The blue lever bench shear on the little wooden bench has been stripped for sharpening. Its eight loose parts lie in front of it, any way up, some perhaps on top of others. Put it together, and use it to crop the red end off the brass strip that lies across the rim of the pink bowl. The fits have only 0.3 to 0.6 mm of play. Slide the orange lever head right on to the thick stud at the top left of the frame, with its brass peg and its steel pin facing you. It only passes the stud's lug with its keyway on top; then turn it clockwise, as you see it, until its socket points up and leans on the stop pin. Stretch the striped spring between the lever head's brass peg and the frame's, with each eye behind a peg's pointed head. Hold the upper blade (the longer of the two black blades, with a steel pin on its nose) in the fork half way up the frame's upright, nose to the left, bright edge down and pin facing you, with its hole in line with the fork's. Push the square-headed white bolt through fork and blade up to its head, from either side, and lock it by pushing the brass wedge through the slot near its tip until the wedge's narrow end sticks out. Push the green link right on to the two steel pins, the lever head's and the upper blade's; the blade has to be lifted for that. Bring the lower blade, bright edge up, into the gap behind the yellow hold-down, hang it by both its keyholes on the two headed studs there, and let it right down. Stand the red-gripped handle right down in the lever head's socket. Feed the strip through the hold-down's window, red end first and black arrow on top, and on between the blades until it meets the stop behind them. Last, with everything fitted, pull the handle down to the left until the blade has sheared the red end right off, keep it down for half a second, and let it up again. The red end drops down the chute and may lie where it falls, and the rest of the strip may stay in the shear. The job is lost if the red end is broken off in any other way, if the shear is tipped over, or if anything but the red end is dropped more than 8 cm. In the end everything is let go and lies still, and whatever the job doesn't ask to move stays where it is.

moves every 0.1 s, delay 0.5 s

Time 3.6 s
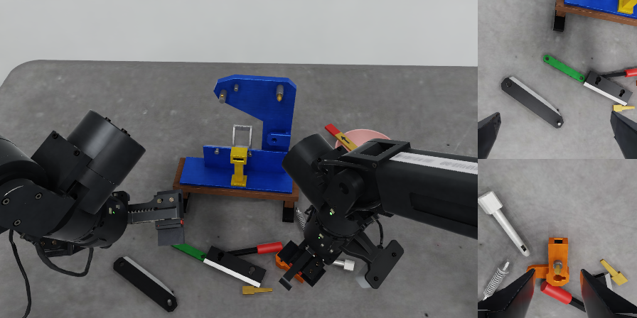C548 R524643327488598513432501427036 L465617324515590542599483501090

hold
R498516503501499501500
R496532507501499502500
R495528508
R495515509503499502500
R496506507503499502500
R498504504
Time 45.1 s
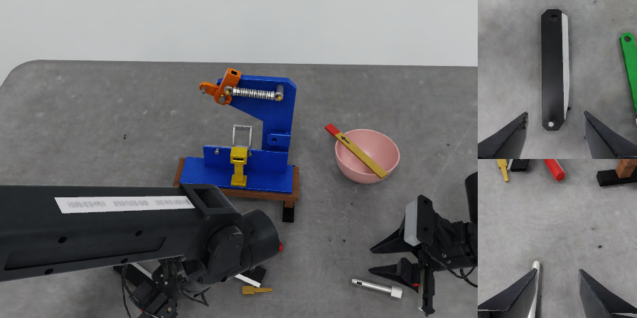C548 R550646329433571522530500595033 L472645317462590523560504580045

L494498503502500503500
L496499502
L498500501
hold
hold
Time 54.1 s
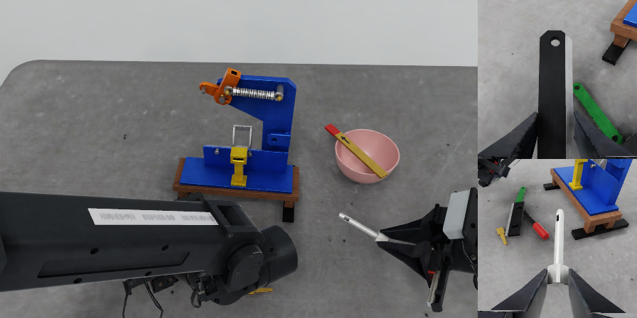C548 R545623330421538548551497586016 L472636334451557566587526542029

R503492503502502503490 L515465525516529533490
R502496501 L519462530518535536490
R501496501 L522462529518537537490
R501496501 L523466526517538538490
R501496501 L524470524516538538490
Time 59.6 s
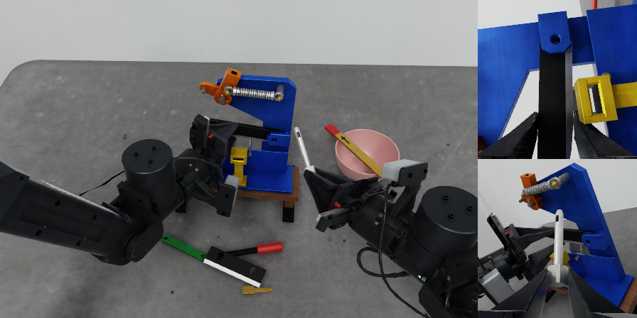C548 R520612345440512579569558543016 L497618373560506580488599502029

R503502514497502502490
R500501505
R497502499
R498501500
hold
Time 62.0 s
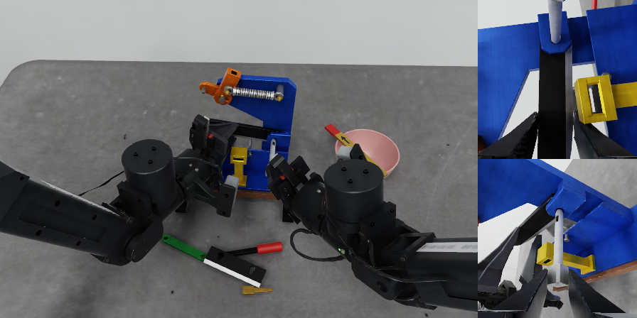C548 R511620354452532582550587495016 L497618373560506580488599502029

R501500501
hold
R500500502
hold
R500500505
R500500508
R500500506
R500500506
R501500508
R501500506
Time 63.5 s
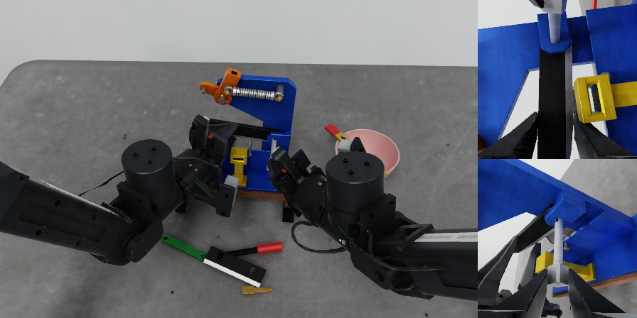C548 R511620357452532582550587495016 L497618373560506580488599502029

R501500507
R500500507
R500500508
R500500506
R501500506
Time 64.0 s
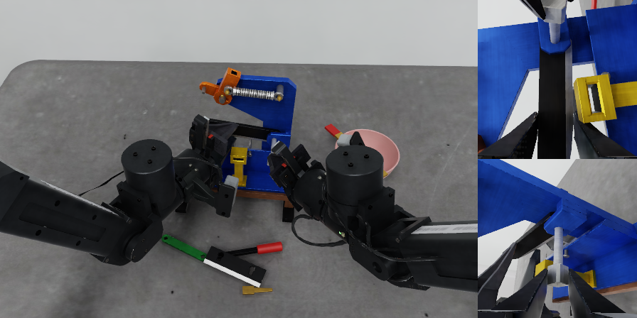C548 R512620360452532582550587495016 L497618373560506580488599502029

R501500508
R500500507
R500500507
R501500508
R501500507
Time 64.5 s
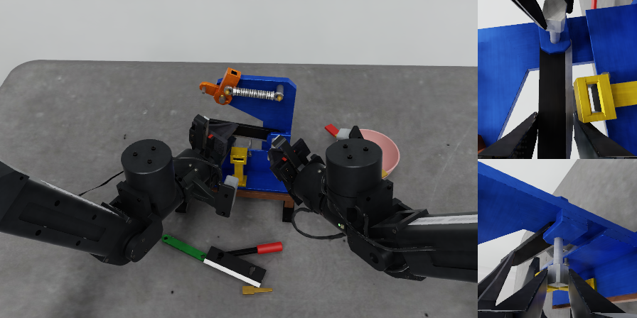C548 R512620362452532582550587495016 L497618373560506580488599502029

R500500507
R501500508
R501500507
R500500507
R501500509
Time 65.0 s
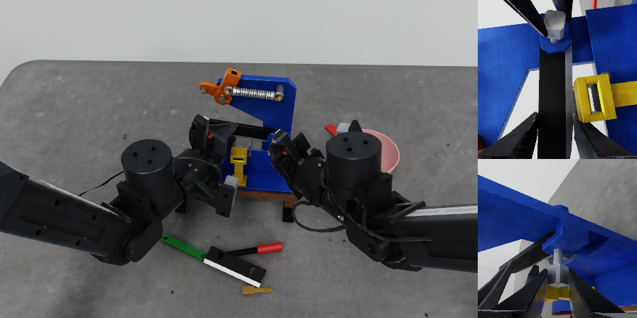C548 R512620365452532582550587495016 L497618373560506580488599502029

R501500507
R500500504
R500500503
R500500503
R500500503
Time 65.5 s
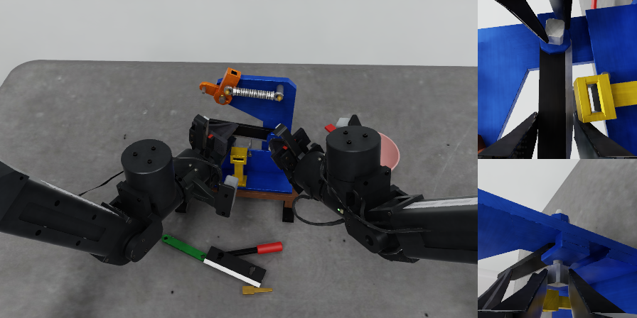C548 R513620368452532582550587495016 L497618373560506580488599502029

R500500503
R500500500
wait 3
L500499501
L499499501
hold
hold
L500499500500500500514
L500499500500500500509
L500499500500500500506
L499498501
L499498501
L499498501
L492498492
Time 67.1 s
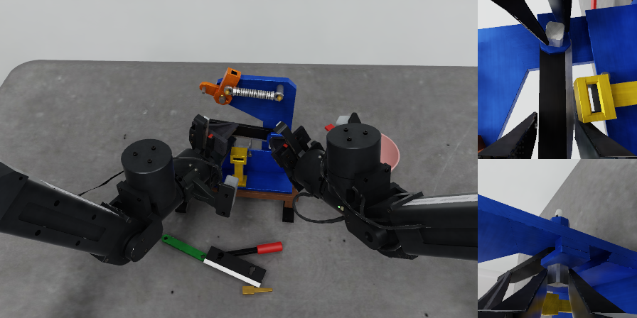C548 R513620368452532582550587495016 L497618372560506580487599502038

L486498483
L482499478
L480504478
L477500479486501487508
L475494478473502472508
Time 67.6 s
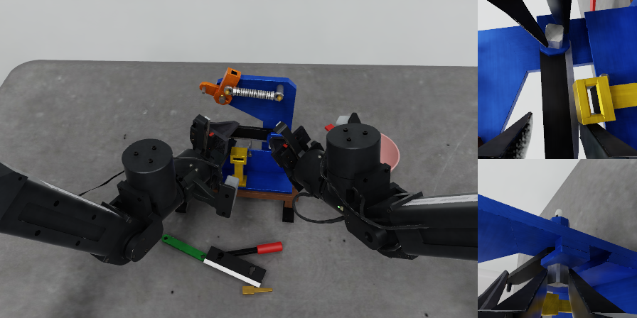C548 R513620368452532582550587495016 L497618372560506580487599501038

L475492477465503464514
L476496476462503462510
L476497477461503462514
L477497477461504462510
L477496476461504461514
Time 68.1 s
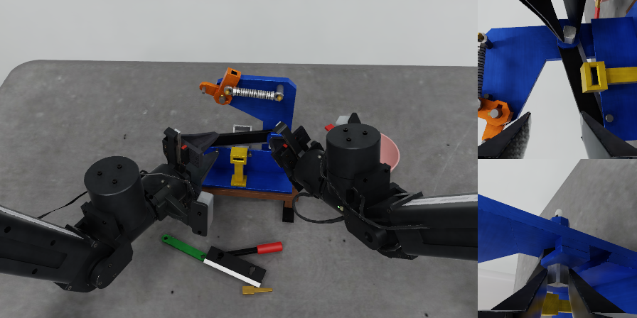C548 R513620368452532582550587495016 L489614361562504578499600495042

L477496475461504461510
L476495476461504461514
L476494477461504461510
L486500486474502476505
L495505495486501490500
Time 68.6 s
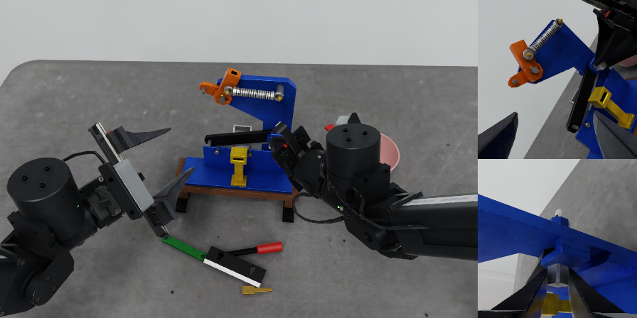C548 R513620368452532582550587495016 L476605349571503571555560442066

L498508500494500498500
L498507501497499500500
L498507501498498501500
L498507501498498501500
L498505502
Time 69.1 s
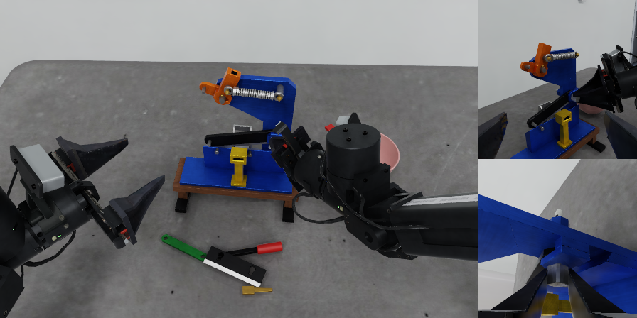C548 R513620368452532582550587495016 L468600340575497566566501425080

L499503501
L499503501
hold
hold
hold
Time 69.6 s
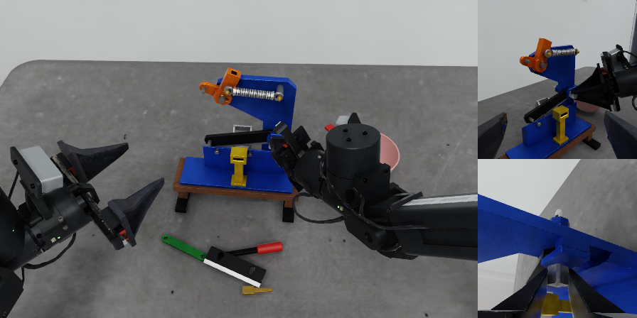C548 R513620368452532582550587495016 L468601340574499567567500426080

R500500500499499494490
R499500500497498487490
R500501499496498483490
R500501499497499482490
R499501499497499482490
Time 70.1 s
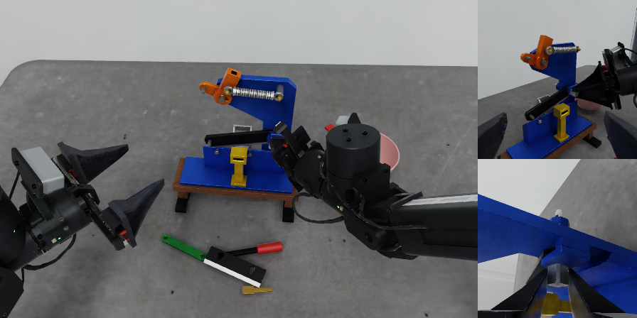C548 R513620368452532582550587495016 L468602340574499567567500426080

R500501499497499482490
R500500499498499489490
R499500500499499495490
hold
hold
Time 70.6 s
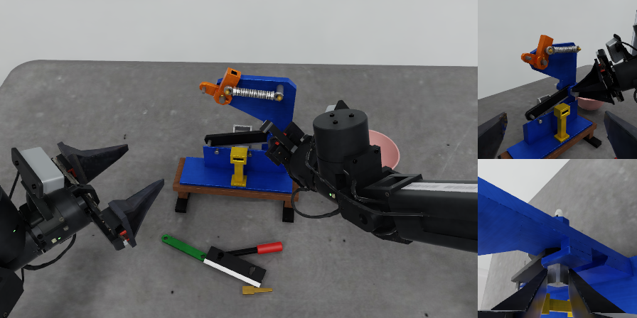C548 R513620368460545580567574493016 L468602340574499567567500426080

hold
hold
R499500500500499501514 L472499495500495500500
R499500500500499501510 L444500491499489500500
R505492488500500501507 L434501487499487500500
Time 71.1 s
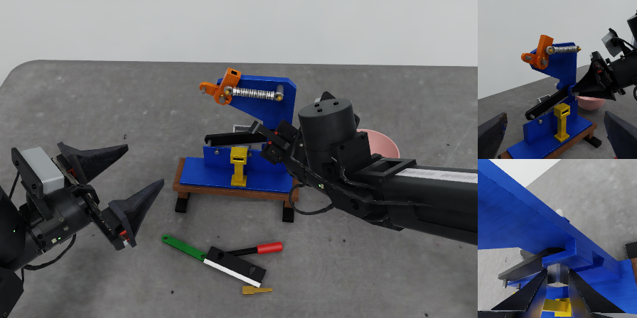C548 R513620368466551579577564492016 L468602340574499567567500426080

R512486476 L435503485498488500500
R502500467497484487500 L463503490497494499500
R491519464493467473500 L491502495
R484532459490456465500 L502502497498502499500
R484530459490453465500 L502501498
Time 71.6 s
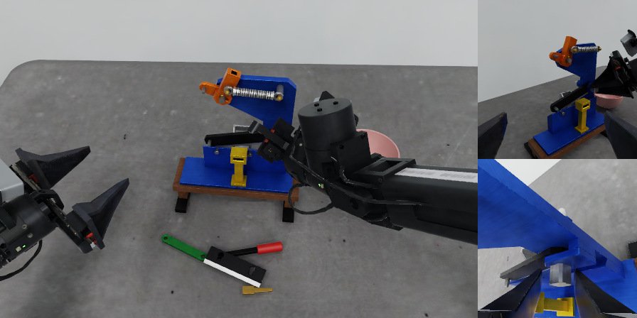C548 R513619367465550579576564493026 L449601338563499577577501437080

R485531458490453465500 L502500499
R486531456490453464500
R488530456491453464495
R490529457491453465495
R493528458491453464495
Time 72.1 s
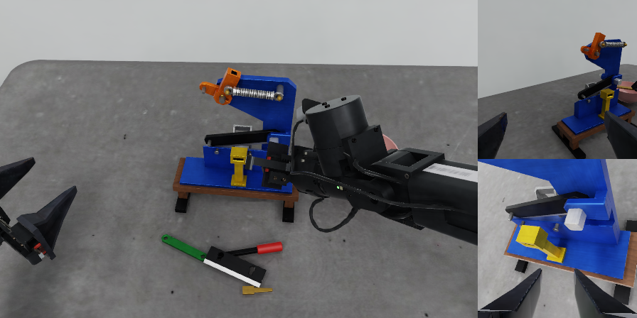C548 R510622354455567559589539523026 L440602336558500581581500442080

R494527458490454464500
R495526459490454464500
R496525460490455464500
R502515473493472476500
R508505486496489489500
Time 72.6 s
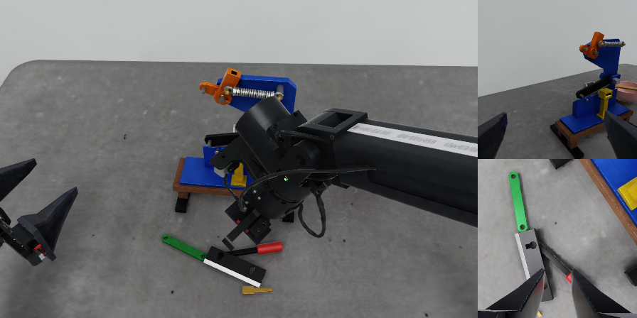C548 R500636335476596515553499585020 L440602336559500581581499441080

R509498498499499496500
R506499499
R505499497
R505499496
R504499497
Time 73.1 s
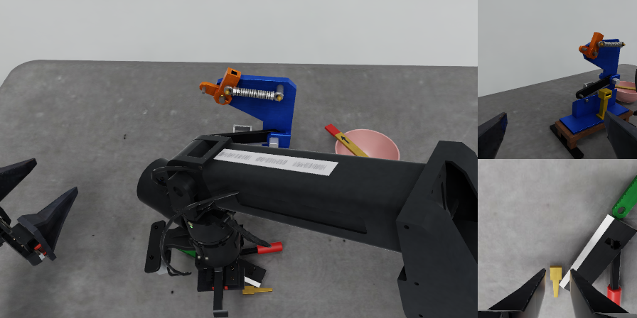C548 R496645321513599502499498600019 L440602336559500581581499441080

R502500498
hold
hold
hold
hold
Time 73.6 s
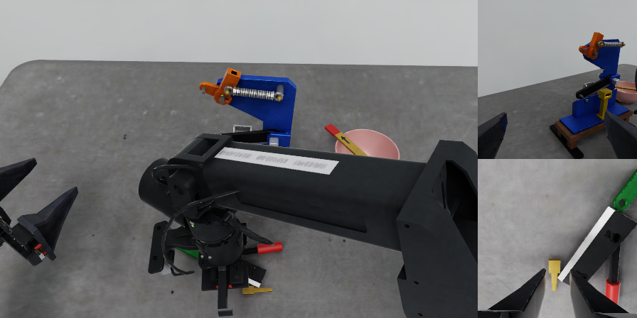C548 R497645321515599503499498600019 L440602336559500581581499441080

hold
R503515499
R506530499499499501500
R503528501
R499518503
R497510502
R498508501
R498506501
R499504500
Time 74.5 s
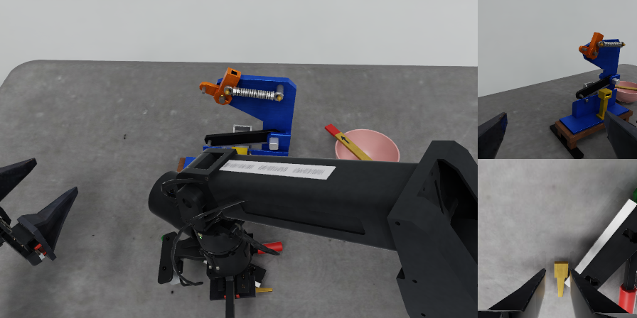C548 R500651320516599501499499600019 L440602336559500581581499441080

R499503500
R499503500
R498502500
R498502500
R499502500
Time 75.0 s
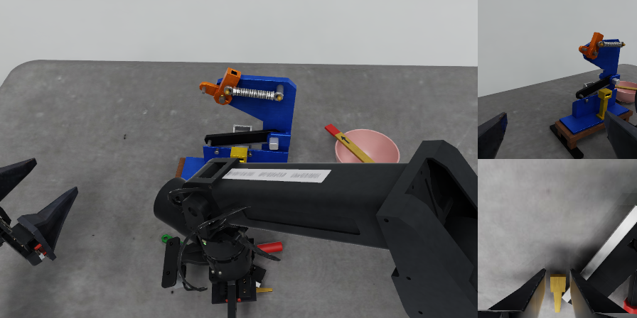C548 R500654321514599502499498600019 L440602336559500581581499441080

R499502500
R499502500
hold
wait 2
R502500500
R505499500
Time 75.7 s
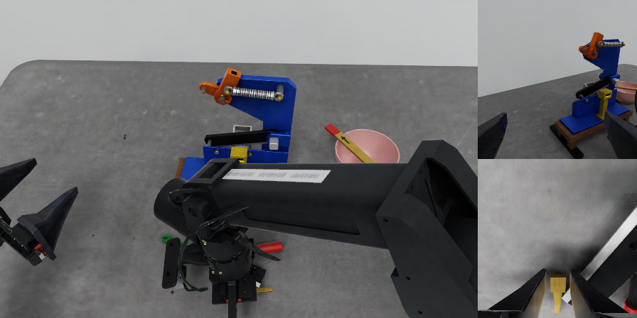C548 R500654321514599501498499600019 L440602336559500581581499441080

R507498500
R507498500
R506499501
R506499501501500498481
R506499501501500498481
R505498502502500498489
R505498503502500498489
R505499503502500498489
R503499502
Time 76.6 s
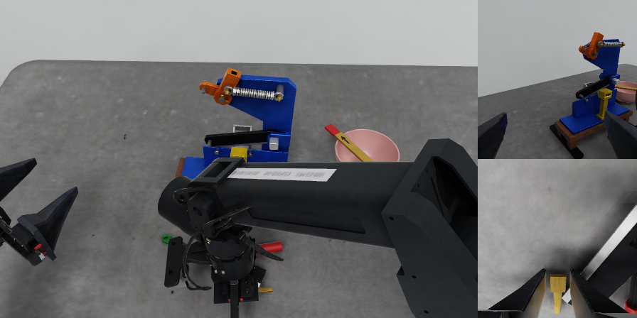C548 R500654321512599500498500600015 L440602336559500581581499441080

R502499501
hold
hold
hold
hold
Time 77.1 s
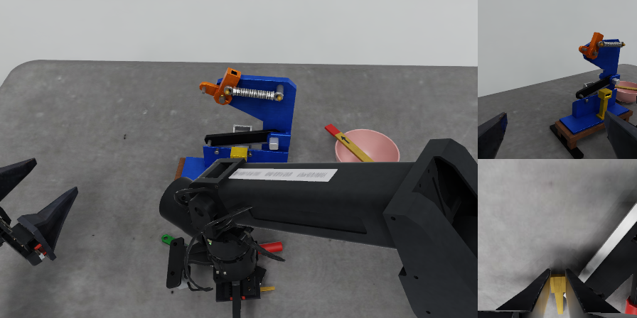C548 R501654321514599501498499600012 L440602336559500581581499441080

R497499495
R495498491
R493499488
R493499490
R495498494
R496498496
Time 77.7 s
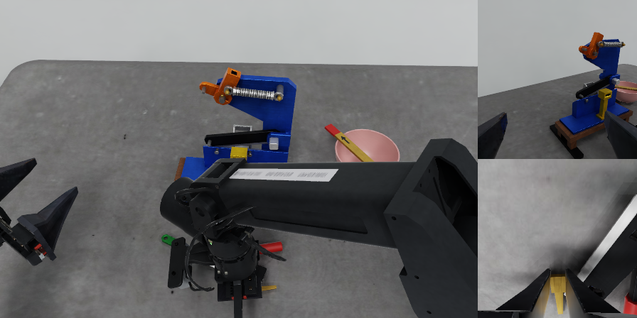C548 R501654321514599502498498600012 L440602336559500581581499441080

R496499496
R496499496
R496499497499500502514
R496499497499500502513
R497499497499500501509
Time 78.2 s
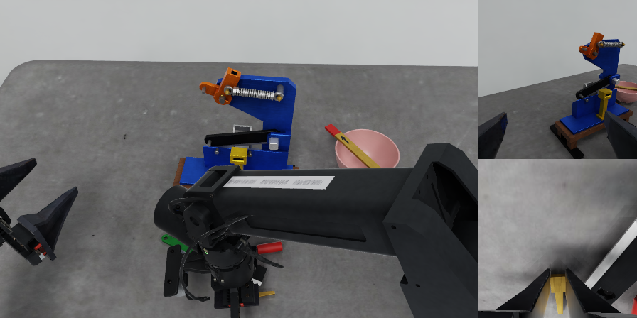C548 R501654319515599503498497600012 L440602336559500581581499441080

R498500498
hold
hold
R504496501
R509493502
R509494501
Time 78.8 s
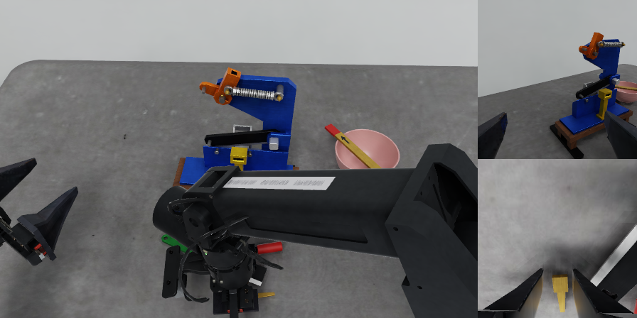C548 R500654318515599502498498600023 L440602336559500581581499441080

R505498500
R502501500
hold
hold
hold
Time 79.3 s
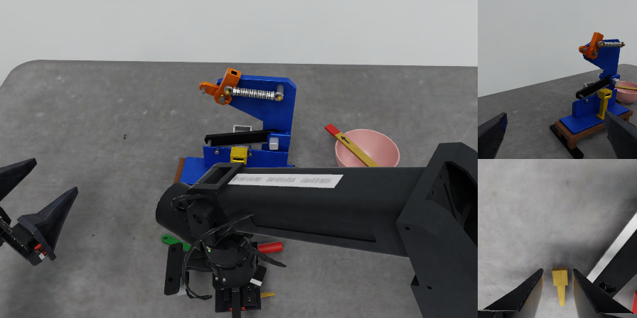C548 R502652318514599502499498600023 L440602336559500581581499441080

hold
hold
R503505501500496500500
R504509502500490500500
R501508503500492501500
R498505503501496501500
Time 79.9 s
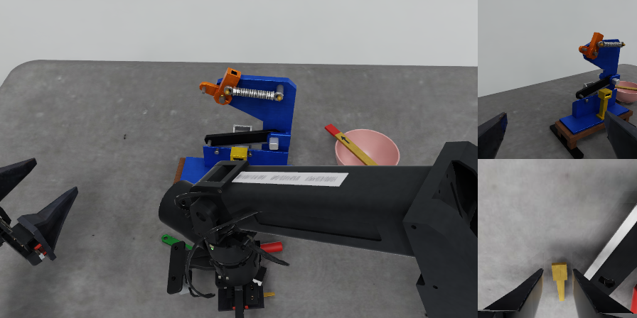C548 R502652318514599502498498600023 L440602336559500581581499441080

R499502503
R499502503
R499502502
R499502502
R499502503
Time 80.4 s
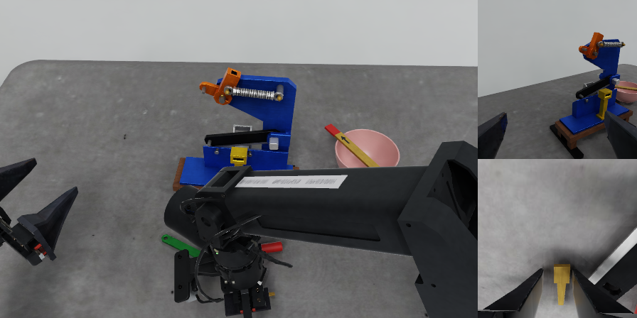C548 R503654318515599502490500599023 L440602336559500581581499441080

R499502502
R499502502
R499502502
R499500502
R498498502
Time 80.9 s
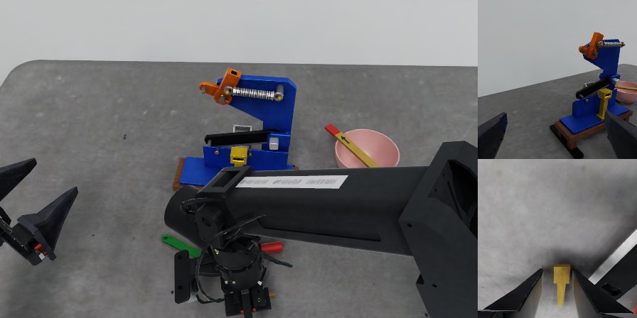C548 R503654318514599502489500599023 L440602336559500581581499441080

R499499502501500501476
R499499502501500501476
R499499502501500500488
R499499501500500500489
R499499501500500500489
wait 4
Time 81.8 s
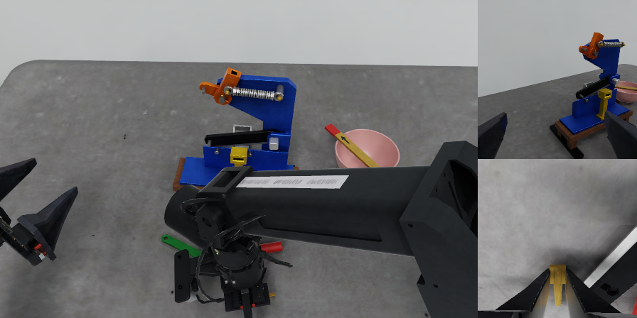C548 R503654318514599502489499599012 L440602336559500581581499441080

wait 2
R501480499
R501460499
R515455519501503510490 L528500504500506500500
R529461538501506520490 L555500509501511500500
R536466551501507526490 L566499513502512500500
R530467551502505528490 L566496514503511500500
R525466549502504530490 L538496509503506500500
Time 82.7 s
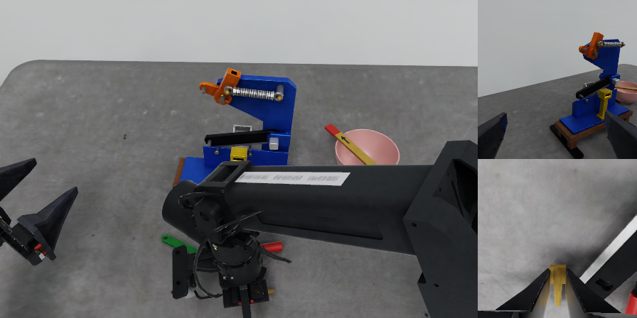C548 R502648319514599503489499599012 L440602336559500581581499441080

R523464551503505532490 L511497505
R519462553504506536490 L499498503
R515461554504506539490
R505477532502503526490
R496489510501499511490
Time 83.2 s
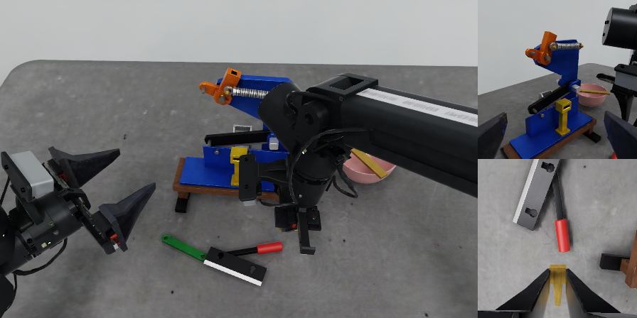C548 R519631342477597505504496600012 L468602340575500566566498425080

R492482522502502522490
R495470544503508540490
R495466557504513550490
R485465554505512553490
R484474531504506535490
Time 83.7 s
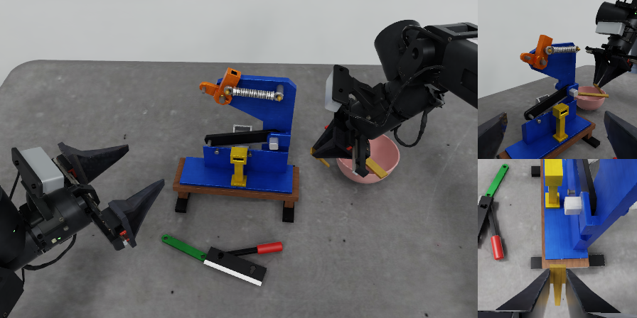C548 R527619361441580513516497599012 L468602340574499567567499426080

R491481511503500515490
R486488501501493504490
R477495500501487502490
R472500497500484501490
R472503496499484501490
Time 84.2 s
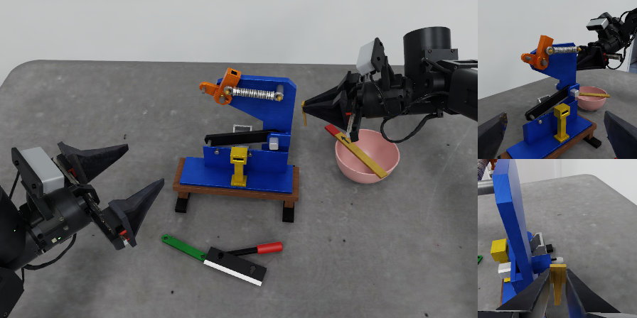C548 R524610382408528529532509594012 L468602341574499567567499426080

R483501496500489501490
R493500495500495501490
R499498497
R499497499
R500497499
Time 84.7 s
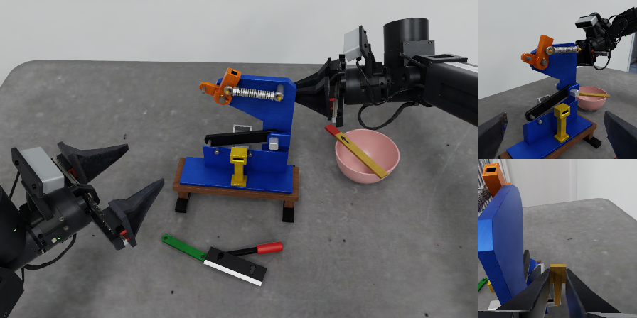C548 R516607384405525516519509598012 L468602341574499567567499426080

R500497499
R500498499
hold
hold
hold
hold
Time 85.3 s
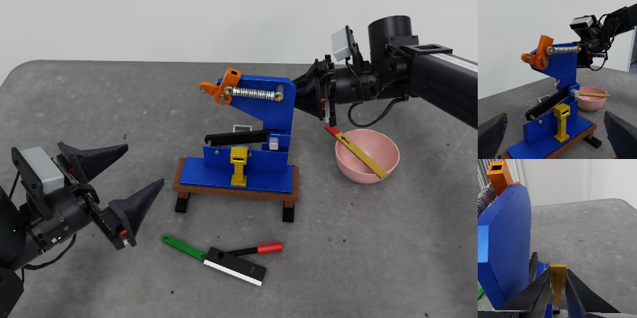C548 R513608383404525509512510599012 L468602341574499567567499426080

R500502500501499499490
R500505499502499498490
R500508499501499497490
R500511499501500496490
R500509500500500497490
R500507501
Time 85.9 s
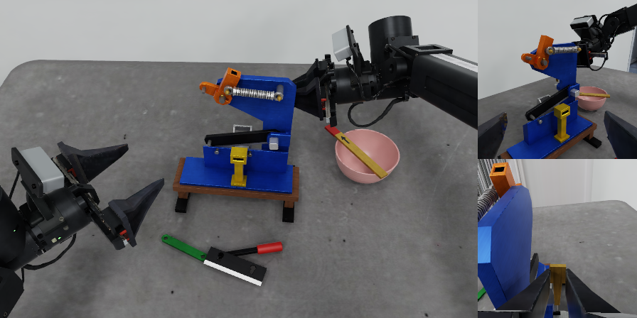C548 R513607382403525509511509599012 L468602341574499567567499426080

R499505501
R499504501
R499504501
R499504501
R499503501
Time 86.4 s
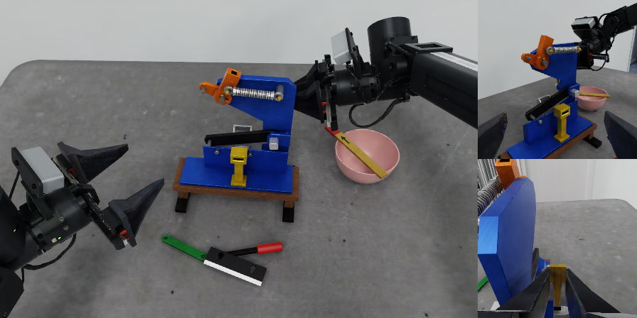C548 R513609382404527508510505599012 L468602341574499567567499426080

R499502500
hold
hold
hold
hold
R502501500498501500490
